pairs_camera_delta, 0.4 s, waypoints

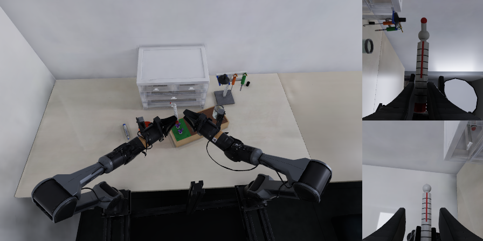R 25 -21 804, -76 -58 30, 3 43 90, 34. L -31 -2 802, 77 -55 33, 1 -51 -86, 12. Camera 990, 1 -50 -87

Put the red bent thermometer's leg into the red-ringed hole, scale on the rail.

R: grip=-1 | L: position x=+5 y=-2 z=-5 rotation rx=+0.8 ry=+1.0 rz=-0.1 grip=-6
